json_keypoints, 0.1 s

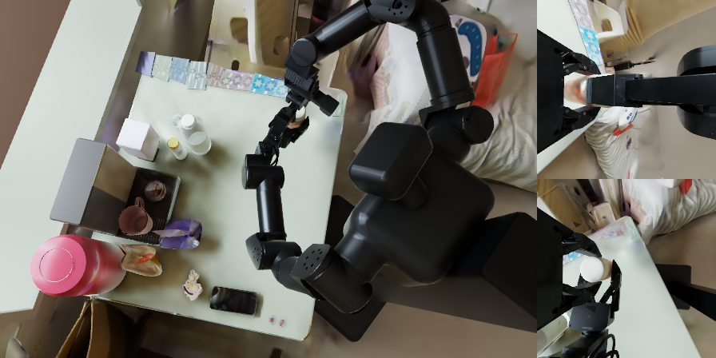R 405 -175 207, 0 -1 -100, -7 100 -1, 59. L 408 -193 155, 10 -90 -43, -99 -10 -1, 65. Camera 118 314 1457, 16 -19 -97, -76 -65 0
{"right": {"points": [405.1, -174.6, 327.4, 407.4, -214.8, 207.7, 402.3, -135.9, 207.2]}, "left": {"points": [396.8, -85.2, 206.5, 366.2, -197.4, 154.9, 450.4, -188.7, 155.4]}}

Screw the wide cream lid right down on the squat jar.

{"right": {"points": [404.7, -176.5, 327.2, 401.2, -194.8, 207.2, 408.2, -157.8, 207.2]}, "left": {"points": [395.2, -85.2, 205.3, 384.9, -195.4, 154.1, 428.2, -190.9, 154.3]}}
